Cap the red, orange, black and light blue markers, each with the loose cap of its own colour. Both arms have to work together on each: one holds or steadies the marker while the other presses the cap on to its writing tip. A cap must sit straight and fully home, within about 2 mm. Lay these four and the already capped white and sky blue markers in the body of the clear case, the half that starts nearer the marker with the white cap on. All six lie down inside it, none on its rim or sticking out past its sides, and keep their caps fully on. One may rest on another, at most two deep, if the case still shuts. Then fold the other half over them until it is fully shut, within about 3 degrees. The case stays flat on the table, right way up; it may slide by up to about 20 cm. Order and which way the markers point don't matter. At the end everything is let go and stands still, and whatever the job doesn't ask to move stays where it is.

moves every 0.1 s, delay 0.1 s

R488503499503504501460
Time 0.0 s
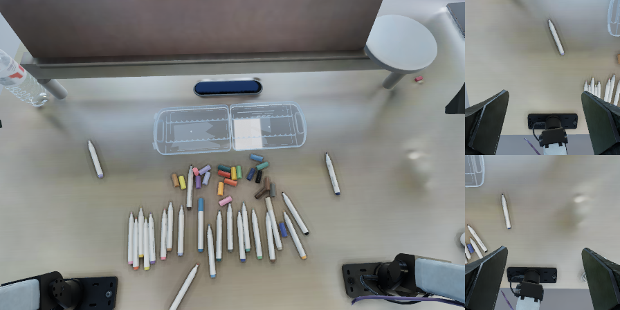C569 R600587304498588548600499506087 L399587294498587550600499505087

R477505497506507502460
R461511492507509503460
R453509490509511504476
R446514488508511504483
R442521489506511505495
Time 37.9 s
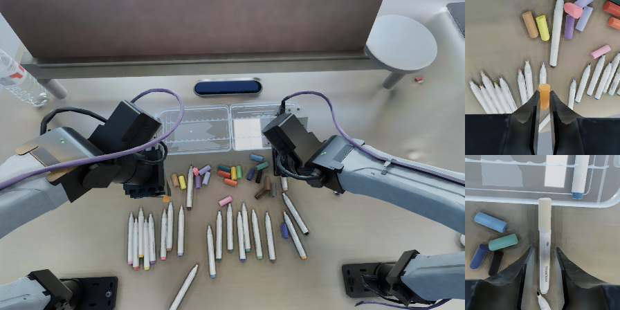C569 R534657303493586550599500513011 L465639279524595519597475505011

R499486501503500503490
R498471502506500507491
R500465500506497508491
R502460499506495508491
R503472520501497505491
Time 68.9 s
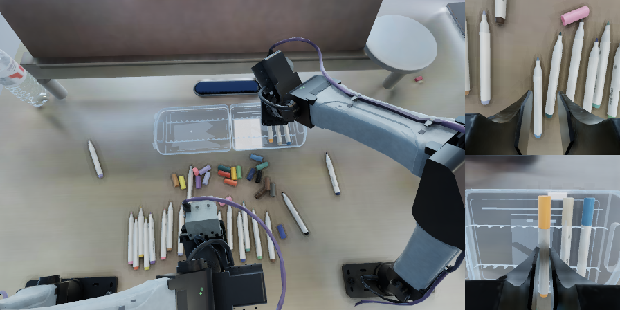C569 R526653334494584553600502509011 L490652255498578562599492513030

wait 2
R500507500498500500490 L498509499499501503488
R502516499497501498490 L495517499499501507488
R502518499496501498490 L494521499499501508492
R502515499497501498490 L494522499499501509500
R501505500 L496514499499501506500
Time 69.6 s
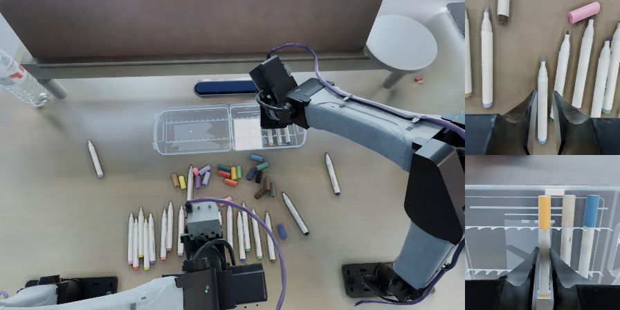C569 R527659333496587550600500508011 L488656255493579561599499513019

L499508500499501503500
L500504500
L500503500
L500503500
L500504499
L500503499
L501503499
hold
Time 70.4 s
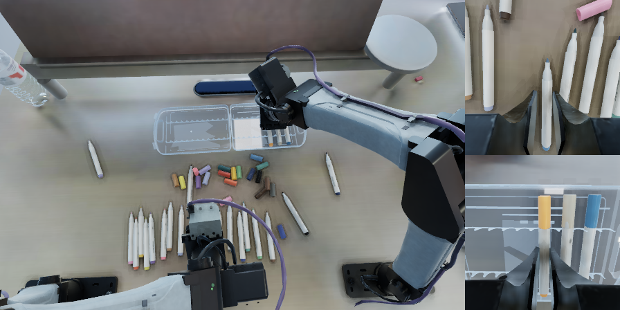C569 R527659333496587550600500508011 L488658255491579561599501513019

hold
hold
hold
hold
L502499500
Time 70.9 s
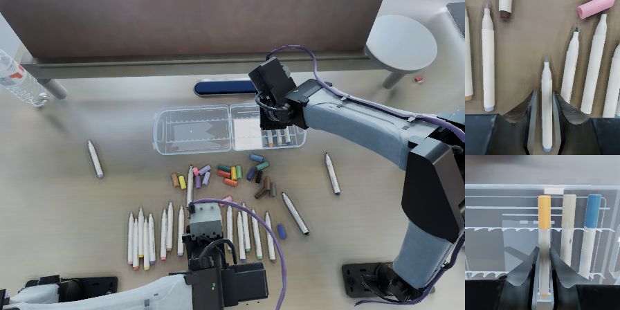C569 R527659333496586550600500508011 L488658254491579561599502512019

hold
L502499501
L502499501
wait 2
R500500501500500501514 L501499500500500500482
R500500501500500501514 L501499500501500500482
R500500501500499501512 L501499501501500500490
R498499500 L501499500500500500490
R497483501503499503500 L503485501501500494490
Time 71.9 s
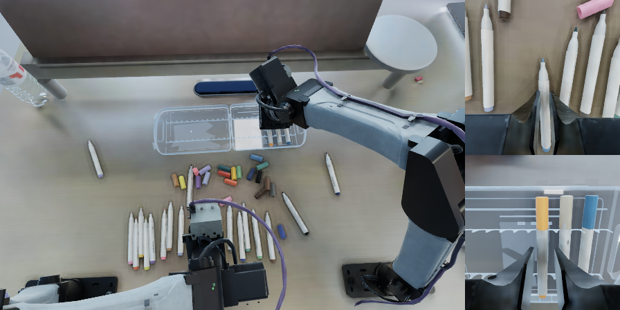C569 R528659333497587550600499507023 L488658254491579561599502512011

R496468501506499505500 L504471501502500489490
R494456492505489505500 L505455502502504483490
R493445482504478505500 L504441503502508478490
R490452473500467503500 L489449518502511481490
R488469466495460499500 L475464532501513486490
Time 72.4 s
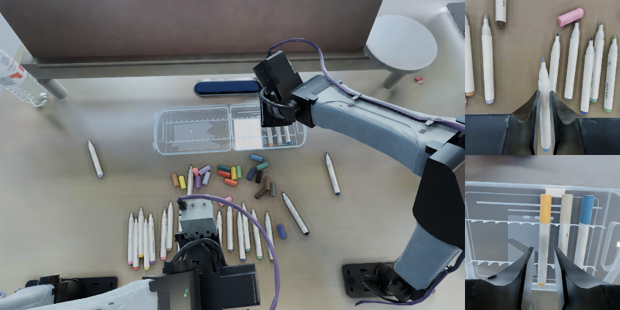C569 R527649332489585552598501519023 L489644256509578562598483507011

R487489462491456495500 L462483543501510493490
R485499458489454492500 L460491546501509495490
R483497461491453492500 L466493540501508495490
R479494463492452492500 L472493535501507494490
R475494465494451492500 L481493526502505494490
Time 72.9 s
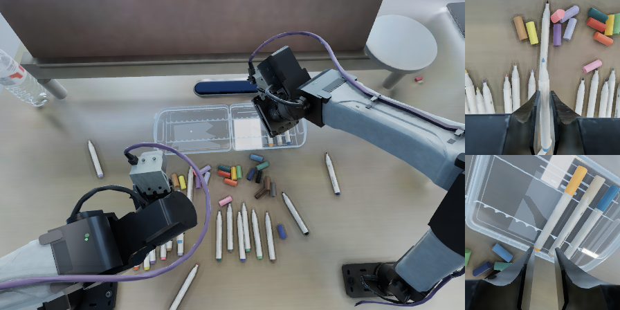C569 R525647322478591534579496561023 L468640276511578561598480508011

R476497465494452492500 L486494521502503494490
R478501466494456491500 L496494510502503495490
R479501468495459492500 L503494504503504494490
R480509473494469494500 L507493500503504494490
R482517475493477495500 L507493499503503494490
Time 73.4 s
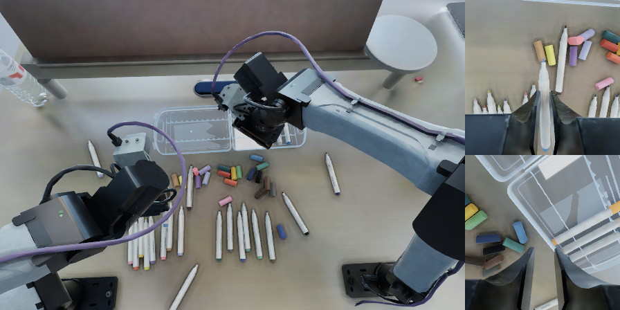C569 R518647314477595520541491591023 L463641281512579560598480508011

R488520480492485496500 L506492500503502494490
R492519484492490497500 L506492500503502494490
R493509487494492500500 L505493500503502495490
R492500490496494502500 L504496500502501497490
R491496490497494503500 L502499500
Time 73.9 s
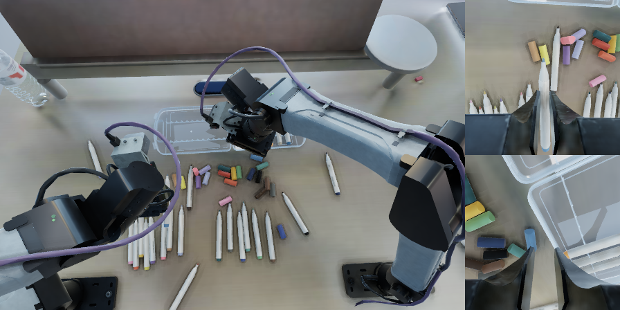C569 R517655311482598513533494594023 L464639281516577562597475505011

R491496490497495503500
R491496490497495503500
R491496490497495503500
R492497491498495503500
R494497493499497502500
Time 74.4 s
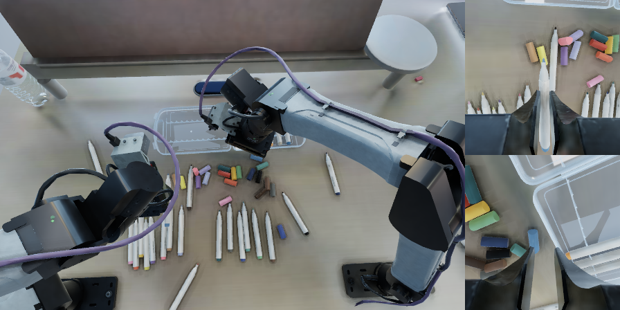C569 R516655310480597510530496595023 L465639281517576562597474505011

R497497496
R500497499
R501497500
R501497500
R501498500
R501498500
R502498500
R501498500
R501498500
R501498500
R501498500
R501498500
R501498500
hold
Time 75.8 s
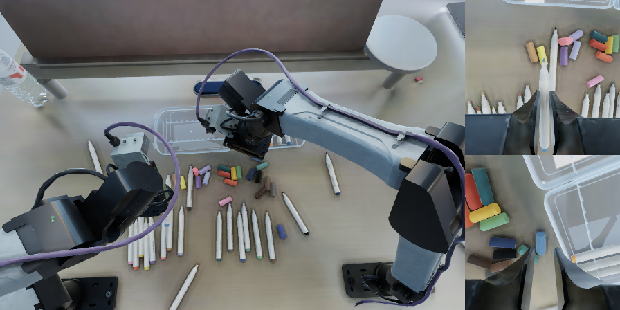C569 R515654309479597509529497596023 L465639281517576562597474505011

hold
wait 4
R502510498498500498500
R503519496496499496500
R503522496495499495500
R504525495495499495500
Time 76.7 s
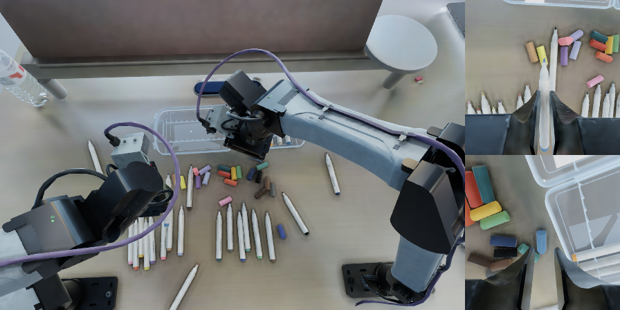C569 R515654308479597509529497596023 L465639281517576562597474505011

R504525495495500495500
R503525495495500495500
R503524496495500495500
R503523496495499495500
R503522496496499495500
R502521497496499496500
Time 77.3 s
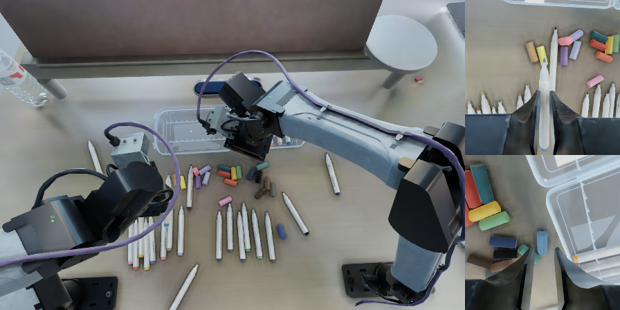C569 R516656308480598508529498596023 L465639281517576562597474505011

R502517497497500496500
R501510498498500498500
R500502500
hold
hold
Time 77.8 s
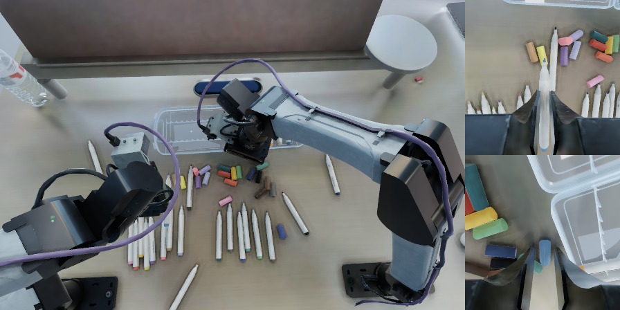C569 R516660307484599505528500596023 L465639281517576562597474505011

R500499501500500500477 L519490493500506487491
R500499501500500500477 L537479487501512474491
R499499501500500500489 L552471476501518462491
R500499501500500500490 L562464468501523454491
R499483502503500503490 L565464463498525451491
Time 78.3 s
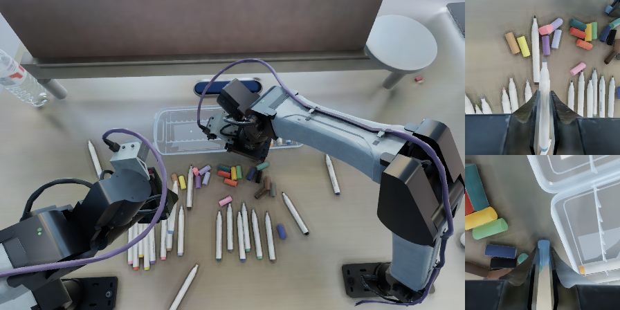C569 R516660307484599505528500596011 L472636275541569559588453494011

R498467502506500506490 L564462461496526449491
R500455492502510509490 L557467464494523455491
R502442481497519511490 L550470467494521460491
R497445478492529514490 L542478478495515470491
R493456479486535516490 L536489487496511480491
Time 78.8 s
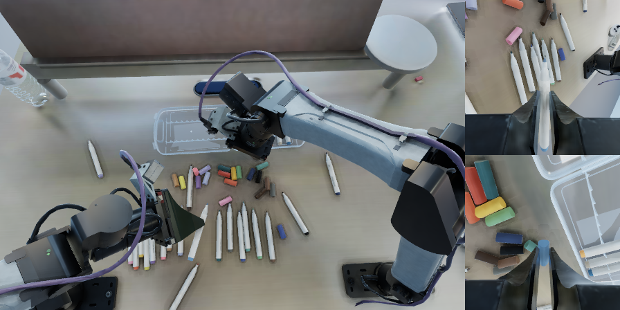C569 R516650305478597507539502592011 L487635262578549540558420485011

R489468482482539517490 L530491493498508487491
R487472485481541519490 L525489496500506489491
R487467490483542523490 L519485498501504490491
R486463492485542526490 L515484499501504491491
R483460496489542530490 L512484499501503492490
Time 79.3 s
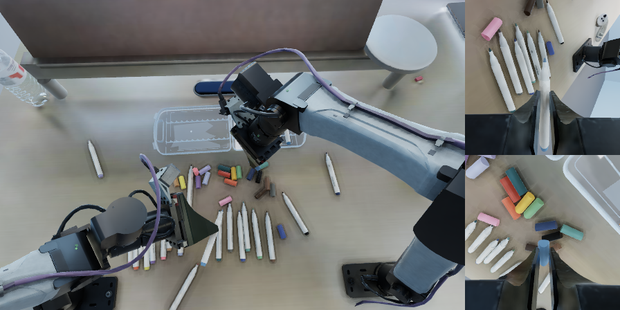C569 R514645297466594499574528561011 L493637261582546536553417485011

R480458500491542532490 L511486498501503493491
R480458502493543534490 L510487498501503494491
R480457505495543535490 L510487498501503494491
R483457506498543536490 L509488499501503495491
R484455509501543538490 L507490500501502496491
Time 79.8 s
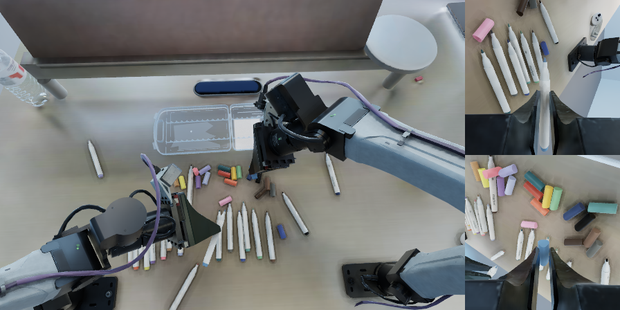C569 R513640291445583512583553513011 L494636261583543534550415484011

R487455511505544538490 L505491500501501497491
R490454513508545537490 L504492501
R491457511511544535490 L503494501
R493459509513543534490 L501496502
R486471499511531528490
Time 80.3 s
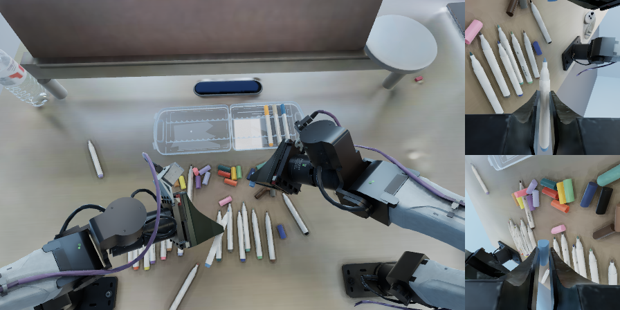C569 R513638286436567538565573480011 L496634261585540534548414483011

R480482489510520523490
R475483491508510518490
R474482495507504515490
R478478501506503513490
R482478499506501511490
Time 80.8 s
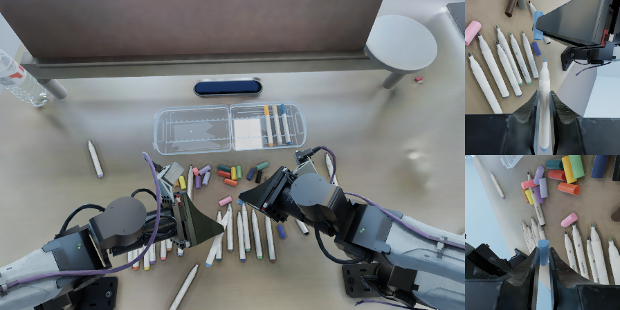C569 R507641277435558549553581475011 L496634261585540534548414483011

R487476502506501511490
R490476506505502510490
R493477509505503510490
R493478509505503510490
R493478509505503510490
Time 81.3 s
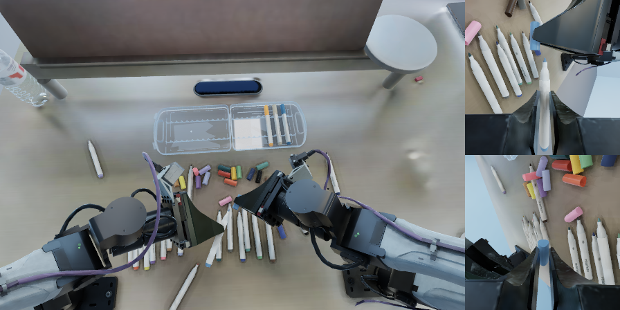C569 R505641275433557548553582476011 L496634261585540534548414483011

R494478509505503509490
R495481507504503508490
R496484506503502507490
R497487504503502505490
R499491502502501503490
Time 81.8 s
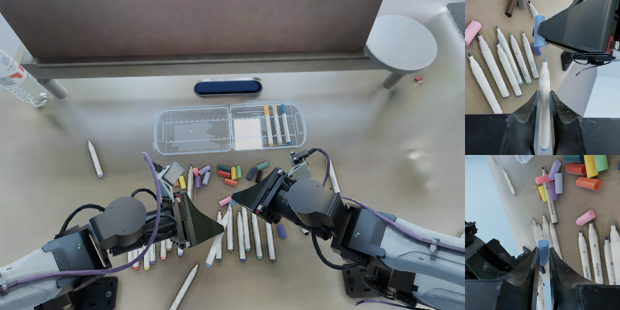C569 R503637277431551551547585478011 L496634261585540534548414483011

R501494501
R501497499
hold
R501502499
R501503499
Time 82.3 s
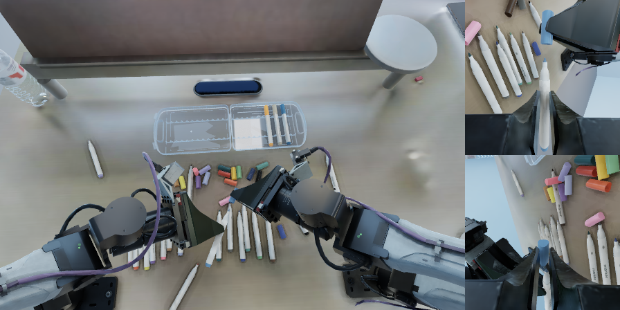C569 R503635277430549552545587479011 L496634261585541534548414483011

R501503499
R501503499
R501503499
R501502499
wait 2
R499502498
R498502496500499500490
R499502496
R499502497
hold
R498499499
R498499500
